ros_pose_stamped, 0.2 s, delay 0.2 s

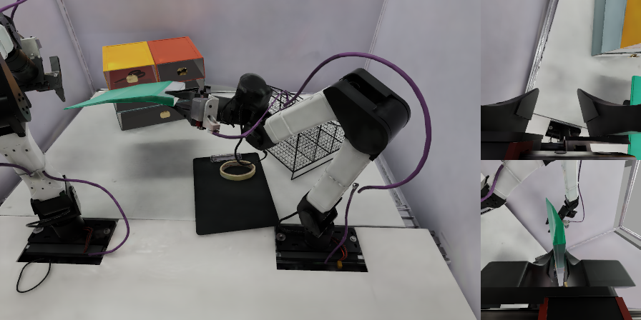R 173 51 296, -9 97 21, 36 -17 92, 18. L 306 455 214, 57 17 -80, 34 -94 5, 85. Camera -437 -137 637, 76 3 -65, 4 -100 0
right_pose: {position: {x: 0.1731, y: 0.0512, z: 0.2956}, orientation: {x: -0.081, y: -0.623, z: -0.759, w: 0.171}}
right_gripper: {position: 0.0180}
left_pose: {position: {x: 0.3059, y: 0.4551, z: 0.2138}, orientation: {x: -0.933, y: -0.173, z: -0.314, w: 0.033}}
left_gripper: {position: 0.0850}

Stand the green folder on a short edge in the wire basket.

right_pose: {position: {x: 0.1639, y: 0.0111, z: 0.3690}, orientation: {x: -0.079, y: -0.545, z: -0.807, w: 0.213}}
right_gripper: {position: 0.0000}
left_pose: {position: {x: 0.3048, y: 0.4559, z: 0.2129}, orientation: {x: -0.933, y: -0.175, z: -0.311, w: 0.034}}
left_gripper: {position: 0.0853}
